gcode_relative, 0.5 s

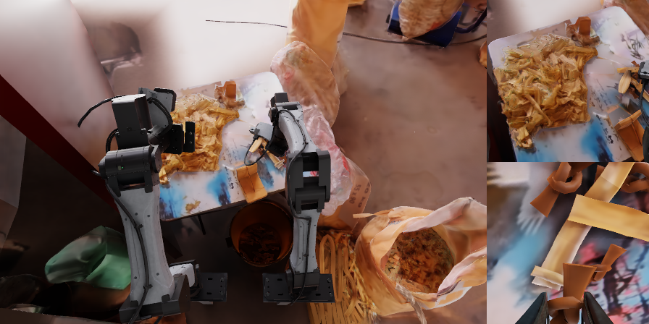R 440 -113 66, 7 1 -100, 88 -48 6, 23. L 307 178 399, 77 -7 -63, -10 -100 -1, 98. Camera -101 0 974, 48 1 -88, 1 -100 0

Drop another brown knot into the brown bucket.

T1 G91 G1 X-1.8 Y2.0 Z23.7 A0.6 B-3.3 C0.0 S18.4
